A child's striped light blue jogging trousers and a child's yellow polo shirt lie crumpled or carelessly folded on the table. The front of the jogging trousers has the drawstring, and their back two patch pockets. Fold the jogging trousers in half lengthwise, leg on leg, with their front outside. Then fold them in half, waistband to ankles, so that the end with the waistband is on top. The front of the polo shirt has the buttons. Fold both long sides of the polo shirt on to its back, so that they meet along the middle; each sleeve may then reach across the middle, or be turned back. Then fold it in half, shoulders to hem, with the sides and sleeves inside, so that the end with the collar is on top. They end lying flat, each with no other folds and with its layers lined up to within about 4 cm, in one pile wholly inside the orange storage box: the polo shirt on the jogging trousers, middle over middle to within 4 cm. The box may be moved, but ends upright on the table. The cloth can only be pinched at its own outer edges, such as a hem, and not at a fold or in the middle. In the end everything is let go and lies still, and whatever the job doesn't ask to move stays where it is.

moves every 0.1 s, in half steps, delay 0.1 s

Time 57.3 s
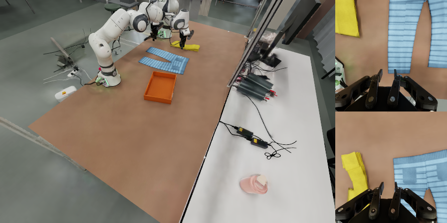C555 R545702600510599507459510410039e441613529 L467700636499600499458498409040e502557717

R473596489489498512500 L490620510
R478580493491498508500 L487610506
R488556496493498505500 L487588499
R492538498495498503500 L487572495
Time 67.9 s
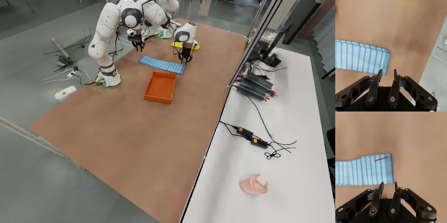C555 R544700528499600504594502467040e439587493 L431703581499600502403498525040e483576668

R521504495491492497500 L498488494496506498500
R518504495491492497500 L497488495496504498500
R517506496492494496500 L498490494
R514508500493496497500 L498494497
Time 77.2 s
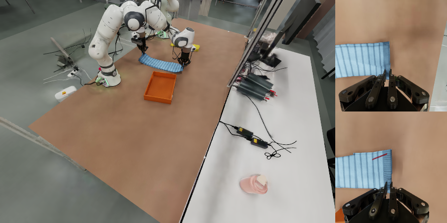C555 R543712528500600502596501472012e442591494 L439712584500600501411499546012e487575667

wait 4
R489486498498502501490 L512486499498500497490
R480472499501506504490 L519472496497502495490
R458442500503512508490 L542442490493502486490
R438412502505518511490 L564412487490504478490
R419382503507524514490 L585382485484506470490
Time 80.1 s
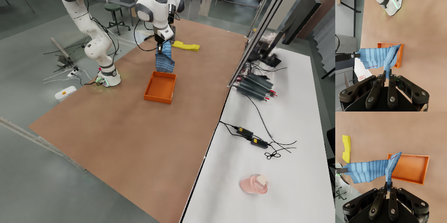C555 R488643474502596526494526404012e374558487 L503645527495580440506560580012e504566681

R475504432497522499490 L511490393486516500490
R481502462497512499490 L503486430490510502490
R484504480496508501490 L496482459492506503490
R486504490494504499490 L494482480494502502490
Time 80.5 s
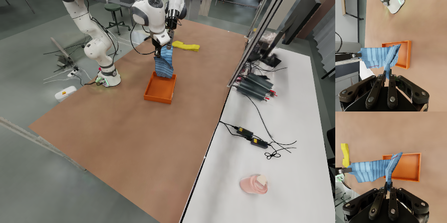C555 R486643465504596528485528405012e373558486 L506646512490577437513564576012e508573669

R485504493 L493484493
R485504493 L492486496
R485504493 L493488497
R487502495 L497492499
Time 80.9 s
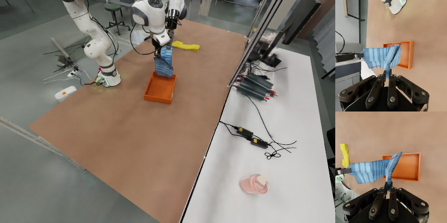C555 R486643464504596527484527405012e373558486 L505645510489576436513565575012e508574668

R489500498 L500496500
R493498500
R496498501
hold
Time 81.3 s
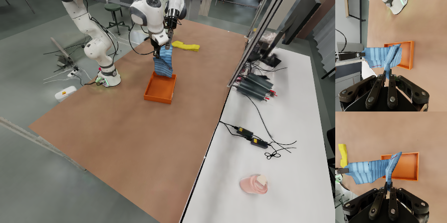C555 R484643464505597525483526405012e371558487 L505644510489575435512566574012e508574668

L501500504
L501500504
R503502498 L501502504
R503500498 L501502504
R503500498 L501502504
R503500498 L501502504
L501500504
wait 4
R498510480 L495514489
R493518459 L492528474
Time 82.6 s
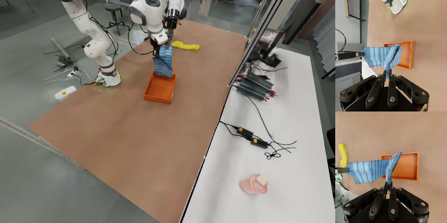C555 R484643463506597525483525405012e370558487 L505644510489575435513566574012e508574668

R483532427498500501490 L483554451496500501490
R475546401497498502490 L476578424
R470554387 L474600403494500502490
R469558385497496499490 L474612389494500502490
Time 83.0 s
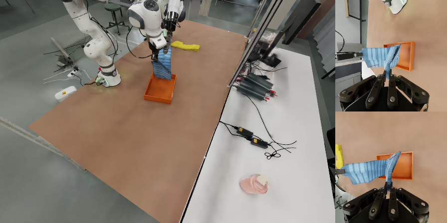C555 R481647453504597523481523405012e372558486 L503649508488575435513566574012e508577664

R473556395 L479620388491500501490
R475554408497496499490 L482624393493500500490
R481546428 L488630409493500500490
R486540444 L490632422493500497490
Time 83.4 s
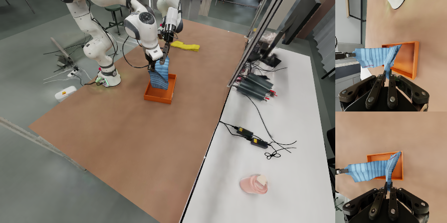C555 R477654437504598521481521404012e376558482 L499667497487574433512568573012e507589653

R490534458 L494632436493500497490
R493530466 L495634447
R495524472497496499490 L495622455
R496522476 L496612459
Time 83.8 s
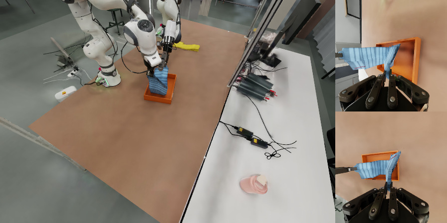C555 R476659430504598520481521404012e379558480 L498686492488573433512568572012e507602644

R497518482494496499490 L497598463
R496518488493496500490 L498588465
R496516491492496498490 L497580468
R495516496490496500490 L498574470
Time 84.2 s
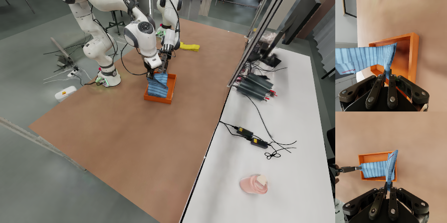C555 R475661427503598517481518403012e380558480 L498700491488573433512568572012e508612640

R497512502493496500490 L499554474
R496508508 L500534476
R497504509 L500518478496500501521
R496504508 L500508478498500501521
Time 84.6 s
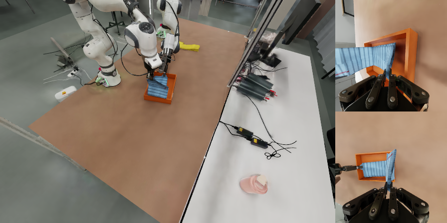C555 R475662426503599514483514403012e380558480 L498708490488573432512569572012e508618638

R495504506 L499508481498500501521
R495502506 L499510484498500501511
R496500508 L498514487
R497498507 L502512489
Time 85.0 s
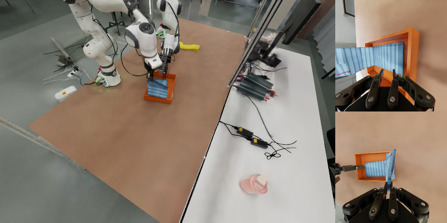C555 R475663426502599514483514402012e380558480 L497707488488572432512569571033e508619638

R498496504 L502506492
R497494502 L501500494
R496494501
R497496499 L497498502
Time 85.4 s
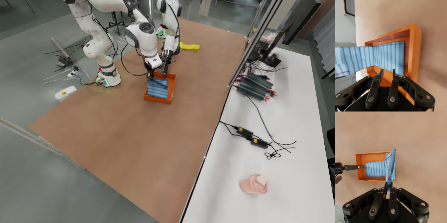C555 R475663427503599513483514402012e379558480 L498709487488571431512570571033e508622637

L498498504
L498498504
L498498504
L502478520
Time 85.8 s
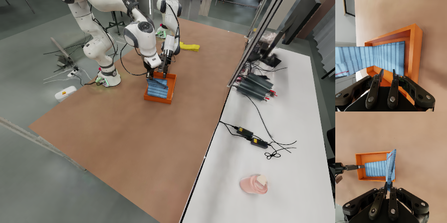C555 R475662427503599514483514402012e378558481 L498709487488572431512570571033e508622637

L505458538
L509438555
L513424571
L511438568
L509458559
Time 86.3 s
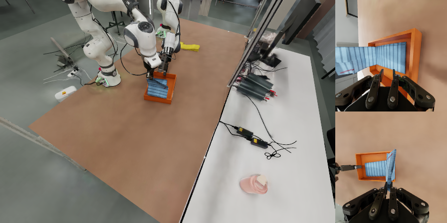C555 R475662427503599514483514402012e378558481 L498702489488571430511571570033e510616639

L505480545
L502494535
L501500526
L503498522
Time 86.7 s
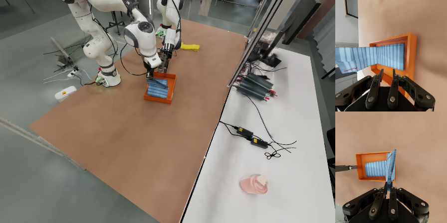C555 R475662427503599514483514402012e378558481 L499699493488572431512570571033e511609641

L504498519
L503498518
L501498512
L500500507
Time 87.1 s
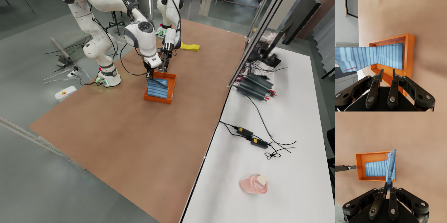C555 R475662427503599514483514402012e378558481 L499698495488572431512570571033e511607642

hold
hold
L499504496
L499502496
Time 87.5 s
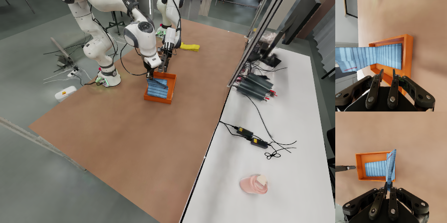C555 R475663427503599514483514402012e379558481 L499698496488572432512569571033e511606643

L501502494
L501502494
L501502494
L501502494
L498502494
L498502494
L498502494
R503494515490500502490 L501500516504498502508
R507492531478500503490 L506500537509496506508
R512492567465500505490 L512498587518490512507
R517494598455500505490 L517494634527486518500
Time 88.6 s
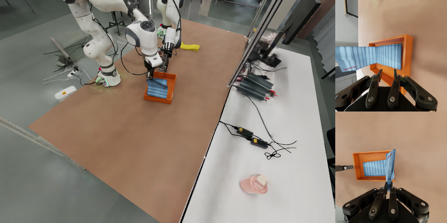C555 R475663428500600508483508402012e379558481 L499699497488572432509569572041e512604644

R510500620452500501490 L522486679535482519500
R502506625452500501490 L525478709542480522500
R494516618454498500490 L525476729545478522500
R493524609454498500490 L526476738546474521500
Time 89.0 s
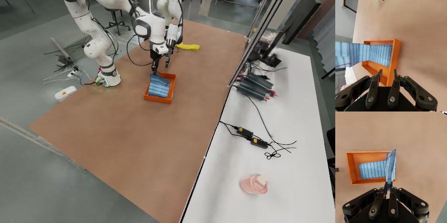C555 R480663444494599484483484403012e376558486 L502699514485579441496559580040e517593651

R496534603456498499490 L525480740545474520500
R498542599456498499490 L524484739545472520500
R501552592455498502490 L524488734544470518500
R503562588456500504490 L523488730545470515500
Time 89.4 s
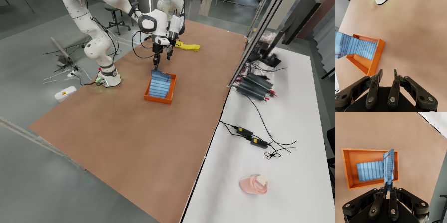C555 R481667460493592461485460409012e377558491 L506697543482588456480540589040e519576667

R505574584457500508490 L525490726544468514500
R508582582458500510490 L523488723544468514500
R513588579460502509490 L523488720541468513500
R516592576460502509490 L522488718540466511500
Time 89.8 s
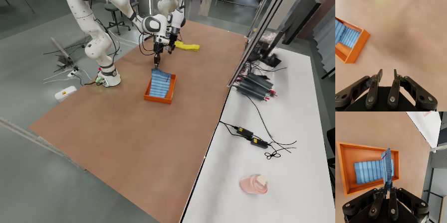C555 R481676473492580440486439422012e387559492 L510697572480594474465518592040e515566683

R517592566467502508490 L523490715538466510500
R515590557474502508490 L522490714540466509500
R514584544485502506490 L521490709539464507500
R511576536491502504490 L522490707538464505500
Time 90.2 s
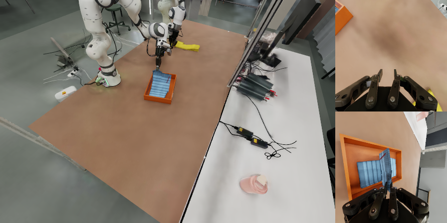C555 R482689483489568427488426433012e407564492 L514699601478597492451496587040e507560697

R506568530495502503490 L519492703536464507500
R505564528 L518494702537466504500
R503558525 L520496700536466502500
R502556523 L521498699536466499500
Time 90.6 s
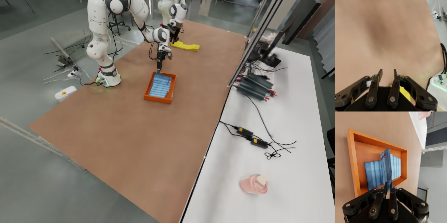C555 R484699488487566426489424435012e420570492 L517700629475597509438478575040e500558709

R500540517 L521498692535468498500
R498524511 L519498686534470496500
R496512505497500499528 L514496653527476496500
R494506502498498501528 L509494622520480498500
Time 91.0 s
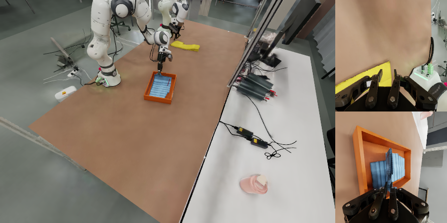C555 R485705490487565425489424436012e425574493 L521702655474594524427465559040e494557718

R493506500498498501528 L502492577510488498500
R493506500498498501518 L498490543504492499500
R493504500500500500505 L496488522
R494500499 L494488516
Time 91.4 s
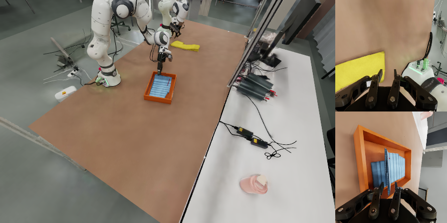C555 R484706490487565425489424436040e426574493 L522702666474592529423462552040e490558722

R497484514 L495488513
R502468530 L495488513
R505446550 L495490511
R508426565504500499500 L496492508
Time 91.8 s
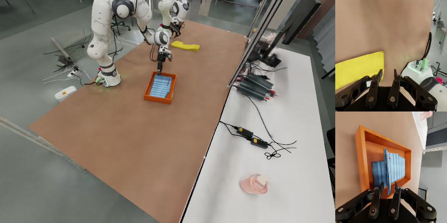C555 R485705491488564424489423437040e425574494 L522701667473592530423461551040e490558723

R507400570519502496500 L496496505
R506380564534502496500 L494498502
R507348549557500495500 L493500497
R510324535577500488500 L495502496
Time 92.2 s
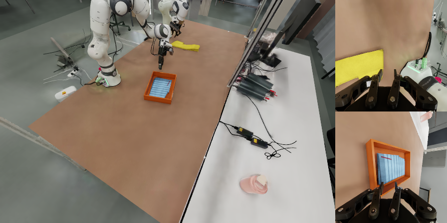C555 R487695502488570430487429431040e419571495 L522700668474592529422462550040e488559726

R509338516573498486500 L497502495
R500360500559496483500 L497502495
R488418494535496488500 L497502495
R483466500520496494500 L497502495
